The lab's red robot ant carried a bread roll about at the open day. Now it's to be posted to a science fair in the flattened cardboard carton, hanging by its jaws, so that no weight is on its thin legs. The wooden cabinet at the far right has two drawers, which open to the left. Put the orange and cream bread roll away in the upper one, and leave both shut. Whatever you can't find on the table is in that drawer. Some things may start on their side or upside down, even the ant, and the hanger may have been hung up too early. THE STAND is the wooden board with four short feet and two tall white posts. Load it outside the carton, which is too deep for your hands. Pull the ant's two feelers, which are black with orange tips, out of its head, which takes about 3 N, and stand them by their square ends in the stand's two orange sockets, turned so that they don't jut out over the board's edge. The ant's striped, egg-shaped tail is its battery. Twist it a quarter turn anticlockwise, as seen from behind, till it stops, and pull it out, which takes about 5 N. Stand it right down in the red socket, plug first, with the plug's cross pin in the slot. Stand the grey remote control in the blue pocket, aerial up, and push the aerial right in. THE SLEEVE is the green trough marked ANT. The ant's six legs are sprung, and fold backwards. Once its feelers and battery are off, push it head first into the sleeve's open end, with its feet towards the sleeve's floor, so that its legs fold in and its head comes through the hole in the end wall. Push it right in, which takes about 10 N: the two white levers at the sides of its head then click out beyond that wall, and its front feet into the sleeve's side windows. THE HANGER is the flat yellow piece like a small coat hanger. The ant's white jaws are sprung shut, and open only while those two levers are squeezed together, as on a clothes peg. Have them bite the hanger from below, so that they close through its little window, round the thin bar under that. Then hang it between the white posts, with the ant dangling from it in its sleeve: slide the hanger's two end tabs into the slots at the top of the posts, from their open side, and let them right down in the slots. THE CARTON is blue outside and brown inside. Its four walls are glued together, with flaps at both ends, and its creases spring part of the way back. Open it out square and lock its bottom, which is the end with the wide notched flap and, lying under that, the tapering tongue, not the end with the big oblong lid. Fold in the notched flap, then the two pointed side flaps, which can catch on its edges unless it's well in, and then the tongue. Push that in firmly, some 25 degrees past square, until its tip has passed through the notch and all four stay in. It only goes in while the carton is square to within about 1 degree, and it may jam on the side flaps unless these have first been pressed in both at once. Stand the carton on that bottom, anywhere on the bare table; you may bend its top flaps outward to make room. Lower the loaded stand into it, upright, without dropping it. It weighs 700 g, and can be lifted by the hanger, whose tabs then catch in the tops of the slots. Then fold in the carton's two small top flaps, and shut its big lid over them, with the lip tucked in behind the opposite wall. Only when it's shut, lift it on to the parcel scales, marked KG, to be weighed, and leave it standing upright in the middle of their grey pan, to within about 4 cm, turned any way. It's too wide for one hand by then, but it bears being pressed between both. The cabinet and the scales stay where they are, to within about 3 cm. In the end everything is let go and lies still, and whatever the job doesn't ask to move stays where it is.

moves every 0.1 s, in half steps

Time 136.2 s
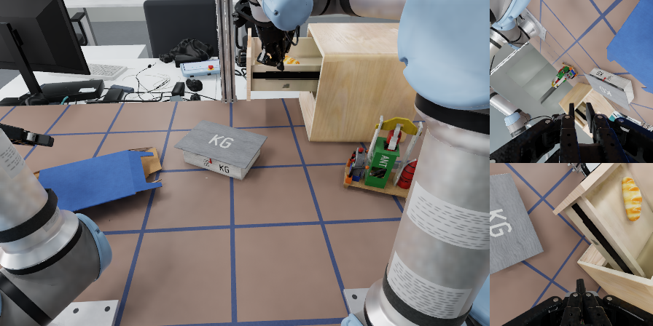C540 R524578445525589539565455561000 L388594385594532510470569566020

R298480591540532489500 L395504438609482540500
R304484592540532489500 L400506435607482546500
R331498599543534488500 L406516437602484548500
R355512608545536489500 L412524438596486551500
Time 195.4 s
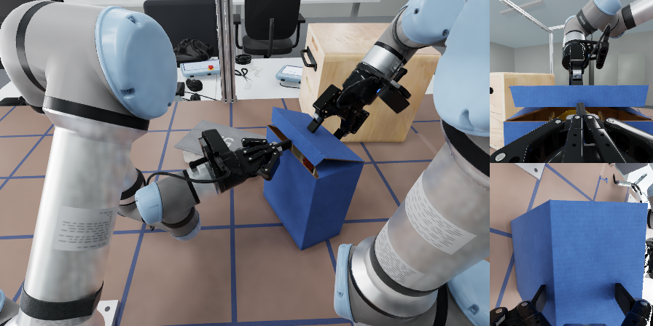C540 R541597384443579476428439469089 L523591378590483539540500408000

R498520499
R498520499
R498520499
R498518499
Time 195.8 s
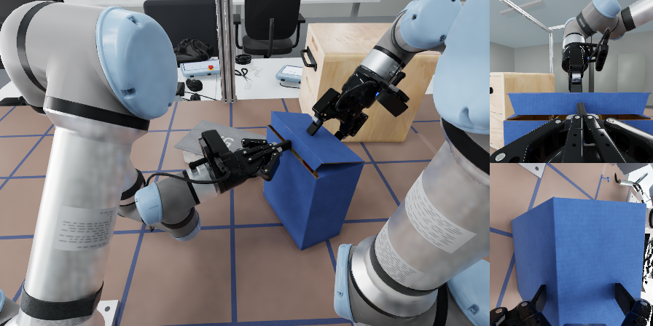C540 R541599384443579476428439469089 L523591377590483539540500408000

R499518497
R501518498 L498500499
R501516498 L496500500
R501518498 L490502498
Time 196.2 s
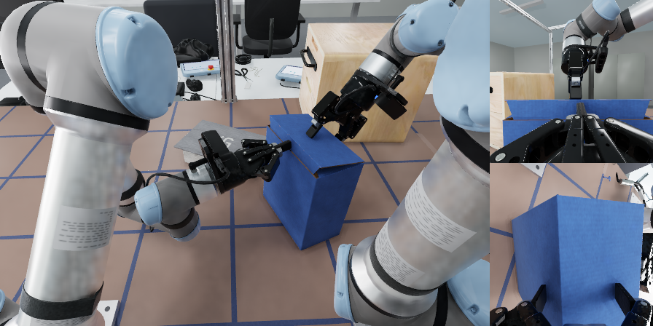C540 R541600384443579476428439469089 L523591377590483539540500408000

R501518498 L482502496
R501518498 L476504491
R501518498 L470504489
R501518498 L468506488
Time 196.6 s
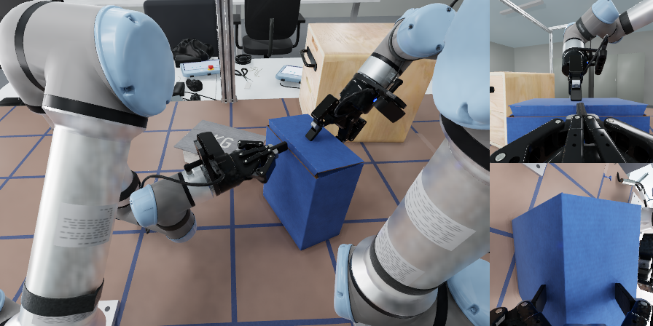C540 R541602384443579476428438469089 L520591376590483539540500408000

R500518500 L466506487
R500514500 L474504490
R500512500 L481502493
R500508500 L489502496
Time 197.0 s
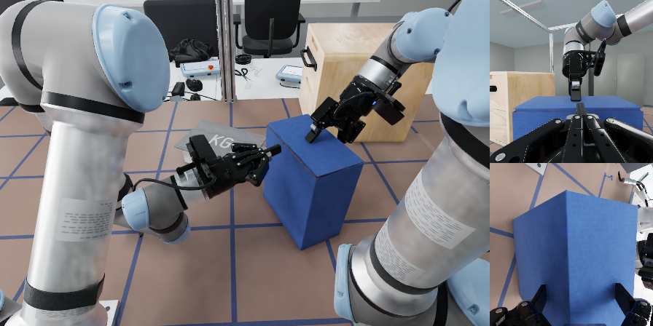C540 R541603384443579476428438469089 L517592375590483539540500408000

R501506498 L494500498
R501504498
hold
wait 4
R534470513497500503500 L496524499488500526500
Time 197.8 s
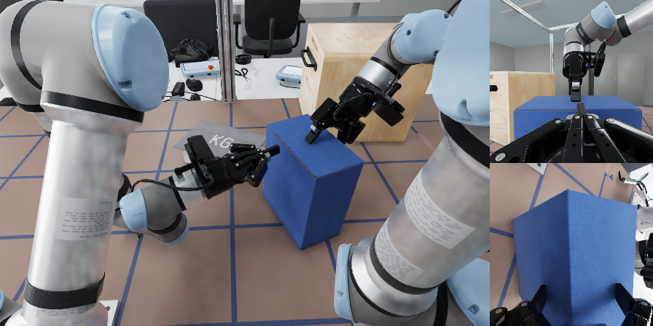C540 R541604384443579476428438469089 L516592375590483539540500408000

R567438527495500509500 L489546496477500551500
R604436543472516511460 L485564494468500574500
R590444540475516510460 L484560492471502566500
R605460545455530511460 L483566489469502572500
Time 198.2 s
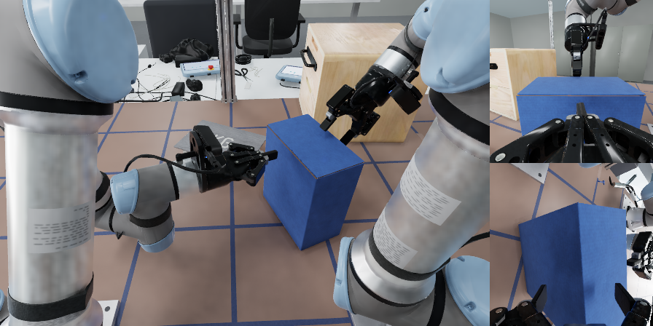C540 R550598388439575473429434476082 L515598375591509540541500409000

R577476533465524508490 L484556486475504557500
R561488525458530504460 L502556494474502559500
R542496518456532499460 L522556499474502559500
R529502513447540493460 L525542503481502546500
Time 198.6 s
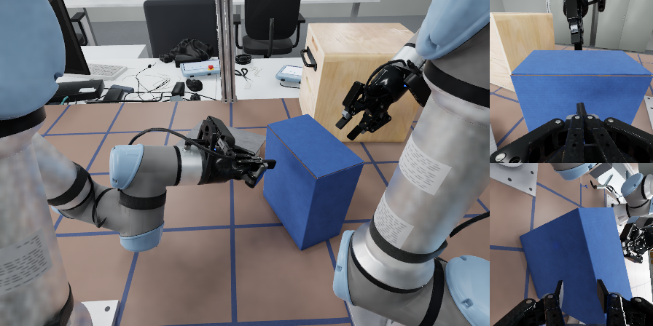C540 R558596391434568468429430497044 L515605375586536537540499408000

R522506510440544489460 L521528501488502532500
R519510507433552486460 L513514500493502519500
R515512506425556483474 L507506498497502509500
R513514505419560483488 L504502500
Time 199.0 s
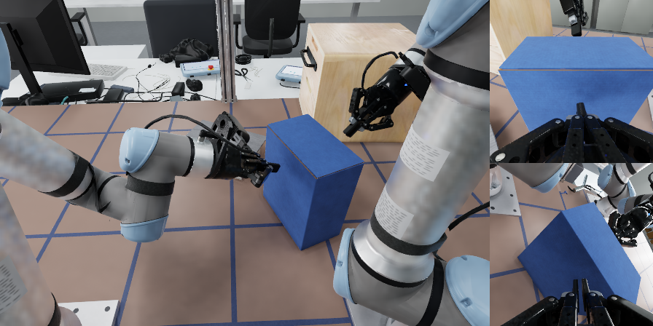C540 R560597392431563464428436526008 L517607375582546535540499408000

R511514506417564482491
R509516505417562482500
R506516507422560482500
R503516503427554484500
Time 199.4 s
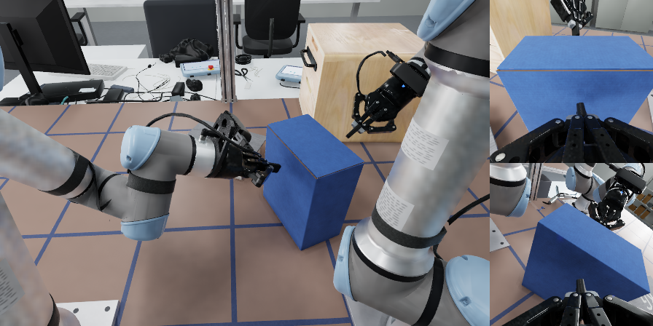C540 R561599393425555462437460566000 L517607375581547535539500408000

R501518503433550486500
R476540491429552484500
R451562482425556483500
R453556483441544487500
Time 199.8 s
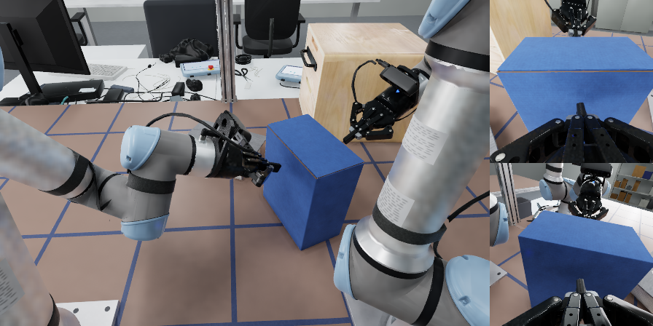C540 R559603392421549464452486587000 L517607375582546535539500408000

R464544487459532491500
R477526492476518495500
R489512496488508498500
R494506498494504500500
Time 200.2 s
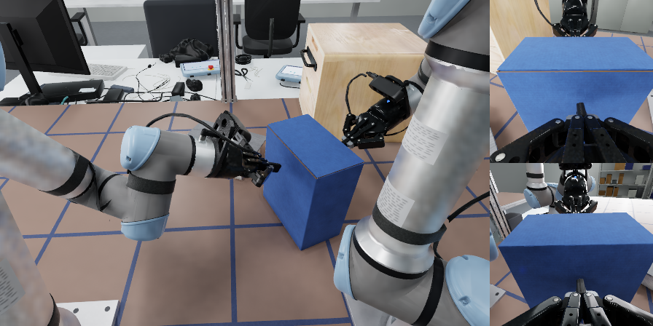C540 R556608390419547466461499592000 L517607375582546535539500408000

hold
hold
hold
hold
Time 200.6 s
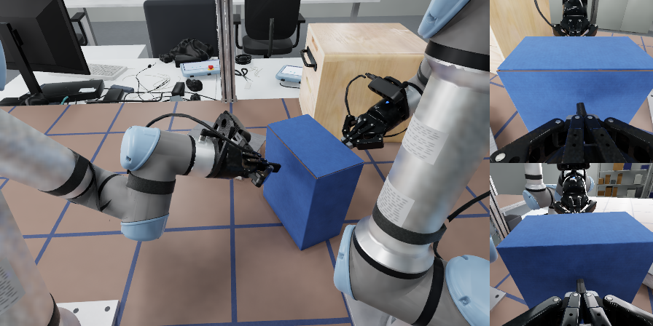C540 R555608390418546466461501592000 L517607375581547535539499408000

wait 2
R498498499 L504498501
R494496498 L506498502
R492496497503498499500 L509498503
R491496497 L512498502
R489496494 L512498502
R489498494 L512498502
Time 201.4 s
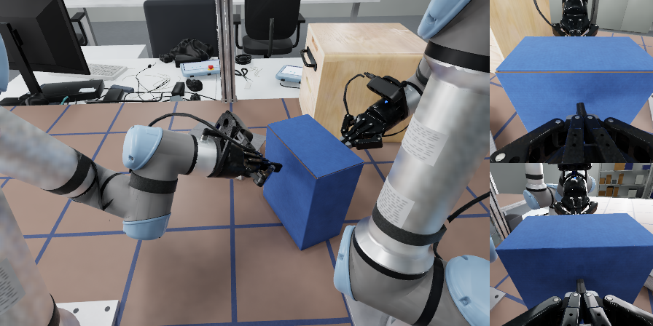C540 R554608390419547465461500592000 L518607376581547535539499408000

R491498495 L510498502502498501500
R491498495 L510498502
R493498495 L510498502
R493498495 L510498502
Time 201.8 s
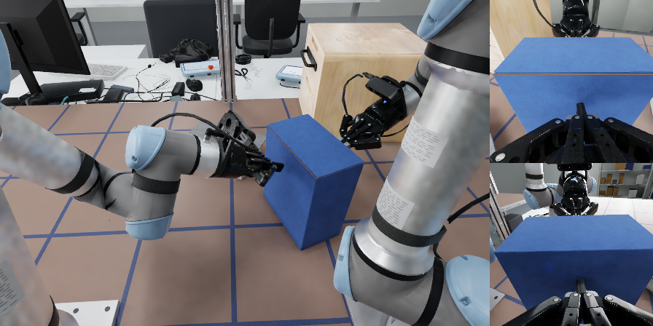C540 R553607389419547465460500592000 L519607376581547535540500408000

R492498497 L508498501
R492498497 L508496501
R492498497 L508496503
R493500495 L508496503
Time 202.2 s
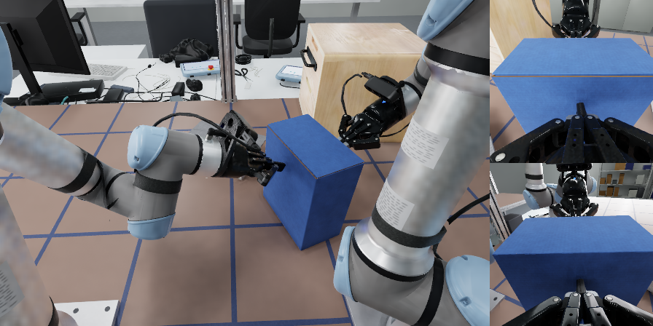C540 R552607389419547465460500592000 L520607376581547536540500409000

R493500495 L508496503
R493500495 L508498503
R493500495 L508498503
R495500496 L506498500
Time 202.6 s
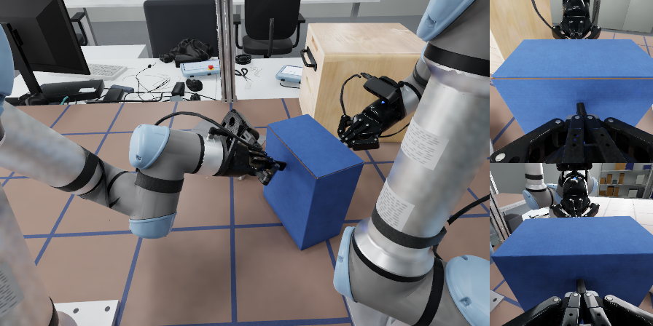C540 R552607389419547465460500592000 L521607376581547536540500409000

R496500499 L504498500
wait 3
R498500499 L502500501
R499500497 L502500501
R499488497 L502488501
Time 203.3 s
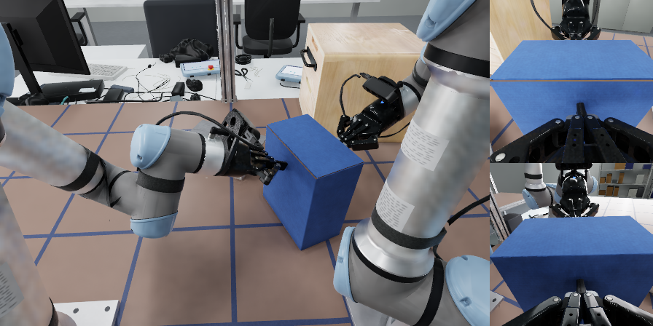C540 R551607388419547466461500592000 L521607376581547536540500408000

R499476497 L502476501
R499472497 L502474501
R499464497 L502462501
R498458499 L502456501
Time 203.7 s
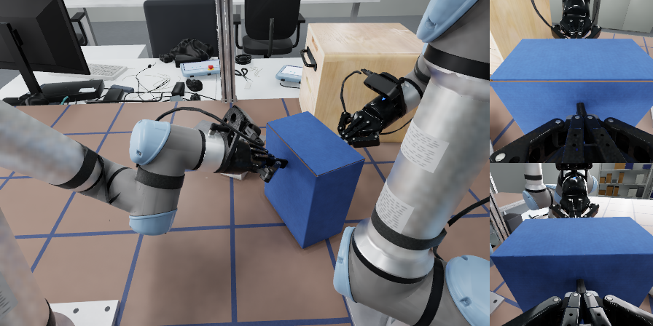C540 R551605388419548466461499592000 L521605376581547536540500409000

R497454497 L502450501
R497450497 L502448501
R497448497 L502446501
R497456497 L500452500
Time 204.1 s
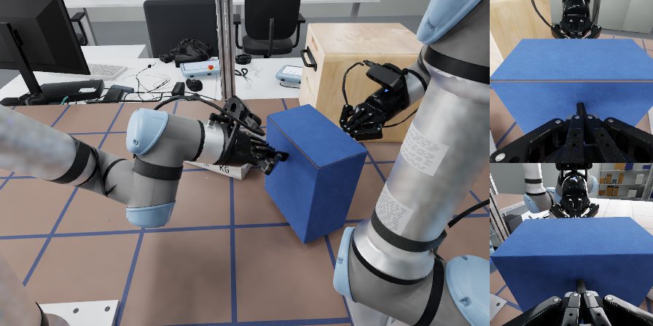C540 R551599389419548466461499592000 L521599376581547536540500409000

R496454499 L500452500
R496454499 L500450500
R496452499 L499448502
R496450499 L499446502
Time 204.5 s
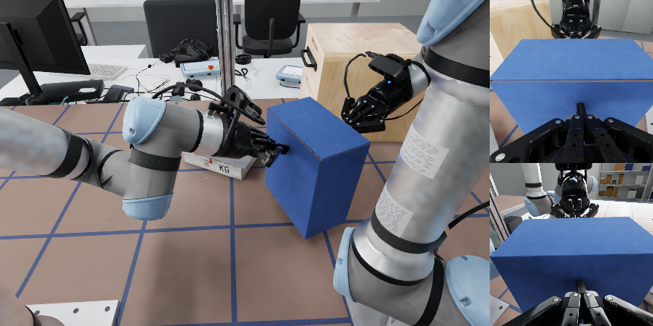C540 R551594389419548466461499592000 L521594376581547536540500409000

R496448499 L499446502
R496454499 L499452502
R492456504 L495454507
R488458508 L491456512
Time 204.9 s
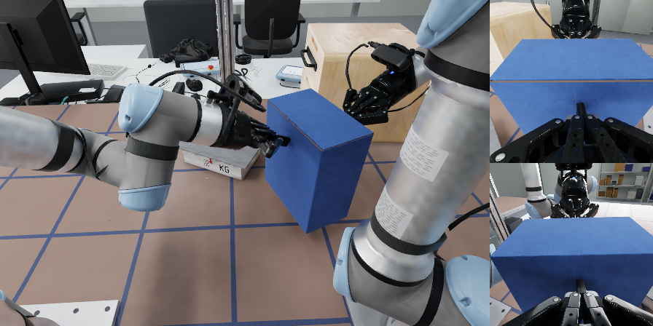C540 R551589389419548466461499592000 L521589376581547536540500409000

R484458513 L487456517
R481458516 L484454520
R475466521 L478464524
R471474526 L474472529
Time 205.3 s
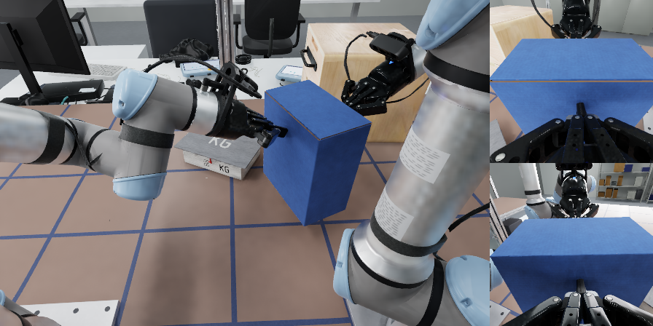C540 R549584391419548466461499592000 L519584379581547536540500409000

R467484531 L471480532
R465488532 L468484535
R464492534 L467486537
R471494526 L474488529
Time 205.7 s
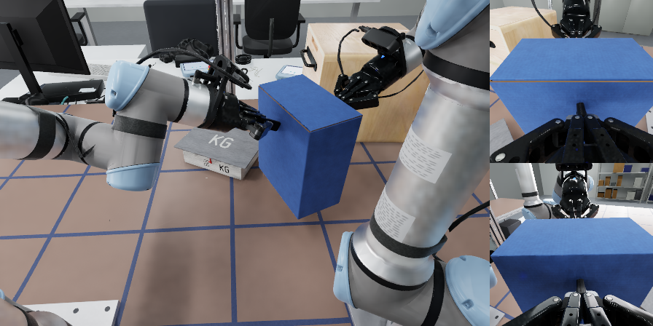C540 R546583395419548466461499592000 L516583383581547536540500409000

R471496527 L474490529
R471498527 L474492529
R467498531 L471494532
R465498532 L470494534
